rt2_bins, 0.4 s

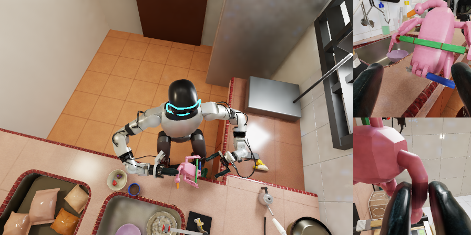R 259 -52 296, 22 96 15, 0 -16 99, 16. L 248 128 235, 33 -95 0, -94 -33 -7, 71. Camera 371 -66 1127, -43 5 -90, 12 99 0

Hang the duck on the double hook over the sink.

0 143 113 129 119 143 72 255 149 106 133 116 130 159 0
